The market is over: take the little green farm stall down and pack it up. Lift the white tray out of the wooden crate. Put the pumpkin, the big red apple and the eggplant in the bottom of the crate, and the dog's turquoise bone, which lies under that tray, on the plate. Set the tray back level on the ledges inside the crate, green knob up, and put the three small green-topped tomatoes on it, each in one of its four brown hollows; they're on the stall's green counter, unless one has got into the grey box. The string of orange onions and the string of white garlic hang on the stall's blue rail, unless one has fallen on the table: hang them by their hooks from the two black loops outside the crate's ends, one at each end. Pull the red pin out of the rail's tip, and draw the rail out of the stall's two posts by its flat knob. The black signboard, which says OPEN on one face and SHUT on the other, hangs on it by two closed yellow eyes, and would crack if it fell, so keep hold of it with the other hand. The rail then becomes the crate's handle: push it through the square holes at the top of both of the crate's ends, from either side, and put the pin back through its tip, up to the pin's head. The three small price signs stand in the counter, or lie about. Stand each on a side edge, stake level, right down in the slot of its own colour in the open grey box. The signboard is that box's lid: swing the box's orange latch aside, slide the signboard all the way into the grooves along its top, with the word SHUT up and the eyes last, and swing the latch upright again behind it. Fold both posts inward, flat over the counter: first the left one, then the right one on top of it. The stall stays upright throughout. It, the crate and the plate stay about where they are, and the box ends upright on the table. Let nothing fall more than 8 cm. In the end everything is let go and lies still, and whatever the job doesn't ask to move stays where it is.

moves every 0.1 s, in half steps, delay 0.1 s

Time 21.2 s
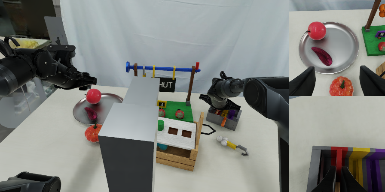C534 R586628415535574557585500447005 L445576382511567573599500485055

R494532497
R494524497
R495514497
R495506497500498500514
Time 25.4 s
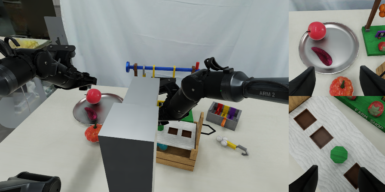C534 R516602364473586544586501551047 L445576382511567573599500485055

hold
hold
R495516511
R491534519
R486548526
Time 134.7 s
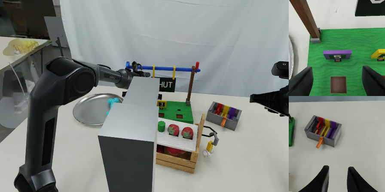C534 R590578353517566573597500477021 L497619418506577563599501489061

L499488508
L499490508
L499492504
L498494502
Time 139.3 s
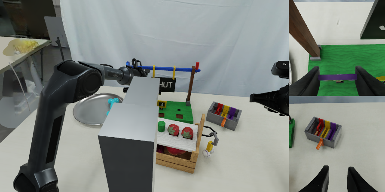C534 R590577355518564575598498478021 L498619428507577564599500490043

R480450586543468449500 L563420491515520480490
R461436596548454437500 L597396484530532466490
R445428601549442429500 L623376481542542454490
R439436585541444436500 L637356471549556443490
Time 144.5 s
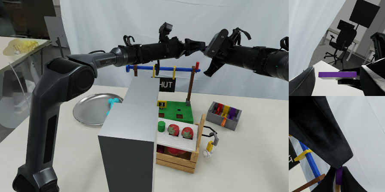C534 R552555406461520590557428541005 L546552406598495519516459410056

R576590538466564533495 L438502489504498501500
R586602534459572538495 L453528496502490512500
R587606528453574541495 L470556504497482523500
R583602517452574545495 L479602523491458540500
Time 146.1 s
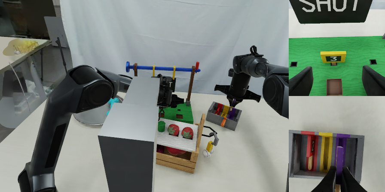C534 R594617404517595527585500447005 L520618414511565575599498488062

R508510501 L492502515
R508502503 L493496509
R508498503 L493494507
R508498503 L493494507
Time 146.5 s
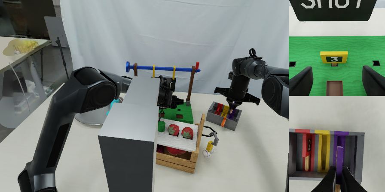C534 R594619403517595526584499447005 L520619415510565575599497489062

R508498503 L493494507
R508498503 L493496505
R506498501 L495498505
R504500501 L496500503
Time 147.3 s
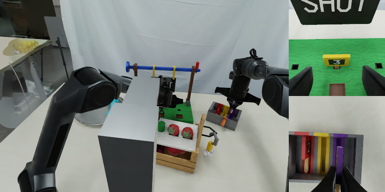C534 R595619404518595527584500446005 L519618416509564577599499489062

hold
hold
R502510498
R504520497502498502495
R504530499
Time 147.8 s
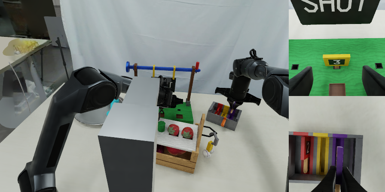C534 R595620404518595527584499446005 L519618416509564577599499489062

R505534505
R503528510
R504526512
R501518506
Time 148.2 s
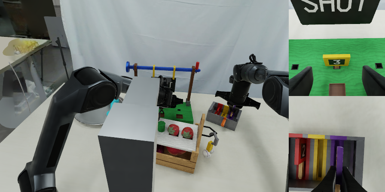C534 R596624404518594528585500447005 L519618416509564577599499490062

R501510504
R499502504
R499500504
R499500504
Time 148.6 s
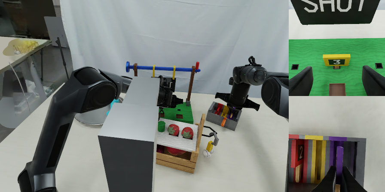C534 R597626404517594528584500446005 L519618416509564577599499490062

hold
hold
hold
hold
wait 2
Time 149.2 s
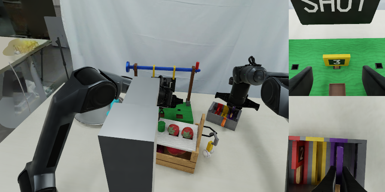C534 R597626405517594528585500447005 L519618416509564577599499490062

hold
R494502499
R490504497
R492504497
R492504497
R492504497
R492504497
R494504497
R496502499
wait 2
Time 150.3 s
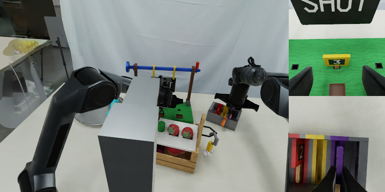C534 R596627404517595528585500447005 L519618416509564577599499490062

hold
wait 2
R500506500
R500514500498500498495
R502518502
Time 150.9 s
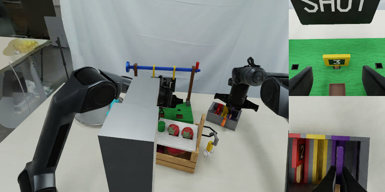C534 R596627405517594528584501446005 L519618416509564577599499490062

R502524502
R504526501
R504530501
R504538497
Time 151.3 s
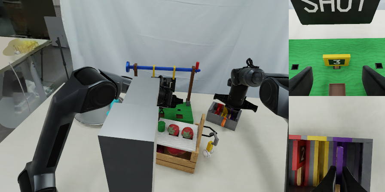C534 R596628405517594529584501447005 L519618416509564577599499490062

R503540495
R501528496
R501524494
R501524492494498501514
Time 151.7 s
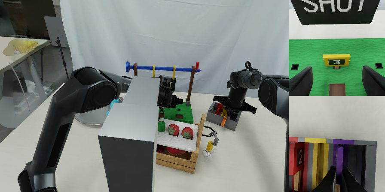C534 R596631406518594530584501446005 L519618416509564577599499490062

R501524492494498501508
R501524492494498499500
R499512496
hold
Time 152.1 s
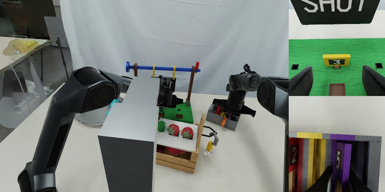C534 R596634404517595527584500446014 L519618416509564577599499490062

R503494504
R502494502
R502494502
R502494502
R500496502
R500496502
R500496502
hold
R500496500
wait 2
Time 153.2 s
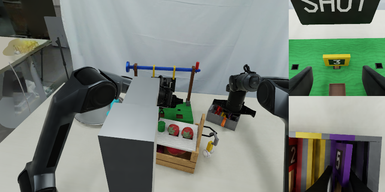C534 R596634405518595527585499447014 L519618416509564577599499490062

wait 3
R500492500
R500484500
R502480500
R504480497500502502500
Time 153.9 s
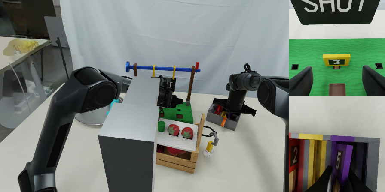C534 R596632405518594528585500447014 L519618416509564577599499490062

R504486497
R499494496
R499498496
R499500496
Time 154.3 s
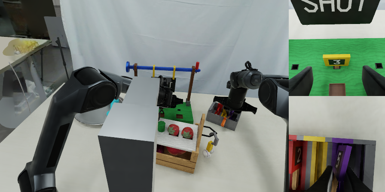C534 R596631405518594529585500448014 L519618416509564577599499490062

R501500496496504503486
R501500496498504502487
R499502496498502502495
R502504498498502502496
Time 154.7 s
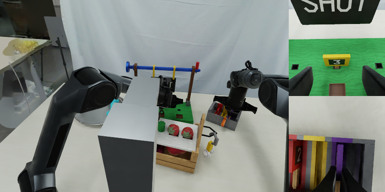C534 R596630405518594528585500447005 L519618416509564577599499490062

R502504498498502502496
R502502498
hold
hold
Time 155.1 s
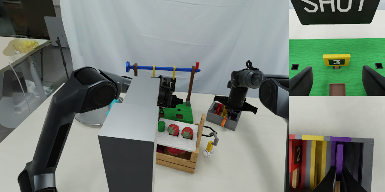C534 R596630405517595528584500446005 L519618416509564577599499490062

hold
R500508500
R500514500
R500518500
R500520500
R500522500
R500524500
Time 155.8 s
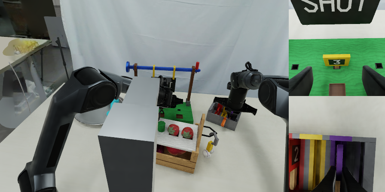C534 R596632405517595527585500447005 L519618416509564577599499490062

R500518502
R502512502
R502512500
R502512500
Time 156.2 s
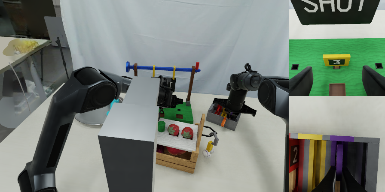C534 R596633405517595528585500447005 L519618416509564577599499490062

R502512500
R502512500
R502510498
R500510498
R499510496
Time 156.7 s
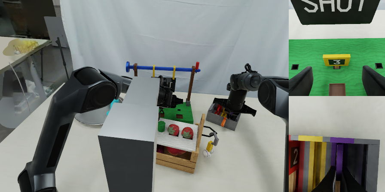C534 R596633405517594529585501447005 L519618416509564577599499490062

R499510496
R499508496
R499508494
R499508494
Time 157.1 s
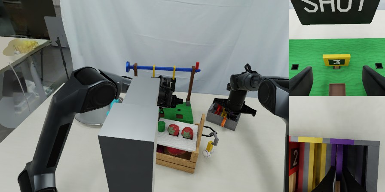C534 R596633406517594529585501447005 L519618416509564577599499490062

R499508496
R499506496
R499506496
R499506496
R499506496
R499506496
R499506496
R499506496
R499506496
R499504496
R499506496
R499506496496500501514
R499506496496500501508
R499502496
R502484502
R503486504
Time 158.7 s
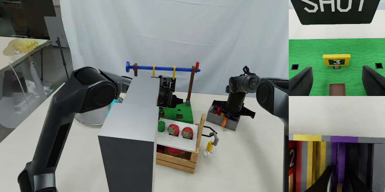C534 R596636405517595527585500447014 L519618416509564577599499490062

R503486504
R502486502
R501488504
R501488506
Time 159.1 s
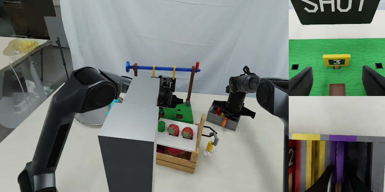C534 R596636404517595526585500447013 L519618416509564577599499490062

R501488506
R501488506
R501490506
R501492506
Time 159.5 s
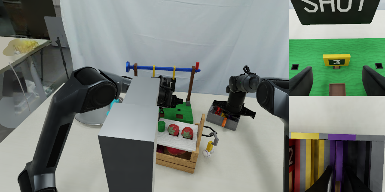C534 R596636404517595526585499447013 L519618416509564577599499490062

R501494504
R501496504
R499496504
R499498504
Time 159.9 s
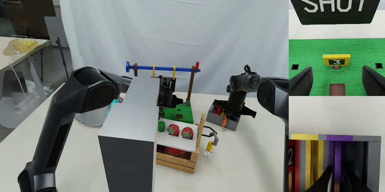C534 R597635404517595526584500446013 L519618416509564577599499490062

R499500504
R499500504
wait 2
L500510514
L502522530
L504532542
L506538546498502500500
L508532539
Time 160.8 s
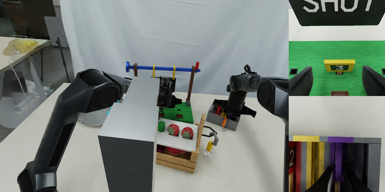C534 R597635405517595527584500447013 L518623421506564577600500492062

L508524531
L508514517
L509506507
L508502501
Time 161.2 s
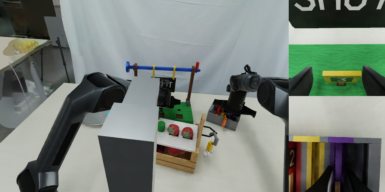C534 R597635405517595527585500447013 L518626425506564576600500491062

L508500501
L508500501500504498470
L508500501500504498470
L506500499498502498483
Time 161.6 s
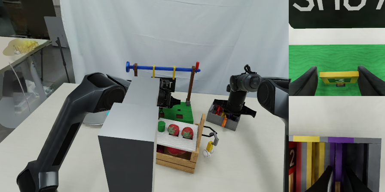C534 R597635405517595527585500447013 L518626425507564576600500491047

L504500499498502500488
L504500499500502498488
L504500497500500498488
L502492498
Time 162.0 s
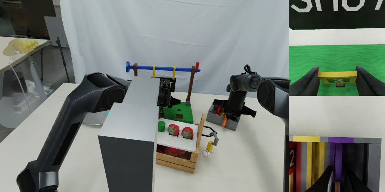C534 R597635405517595527585500447013 L519626426507565576600500490044

L502482498
L500476500
L500470500
L500460500
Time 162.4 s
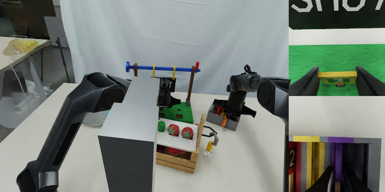C534 R597635405517595527585500447013 L519626426507566575600500490044

L500450500
L500458500
L502466500
L502476500
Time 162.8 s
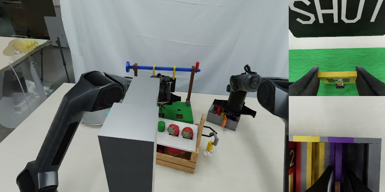C534 R597635405517595527585500447013 L519622426508565575599500489044

L500482498
L497486496
L497486496
L498490498
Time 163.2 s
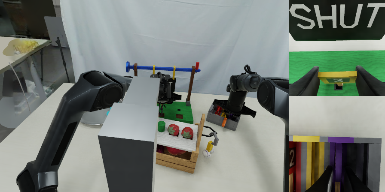C534 R597635405517595527585500447013 L519620426509565576599499490044

L496494499
hold
hold
hold
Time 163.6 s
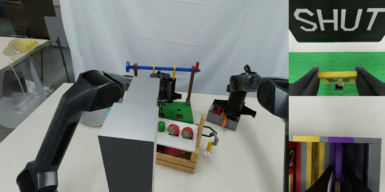C534 R597635405517595527585500447013 L519619426508565576600499490044

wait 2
R495478497 L502480500500502498490
R491458493502498500500 L502460502
R488436486 L507426505506516485490
R485420478 L508402511511528474490
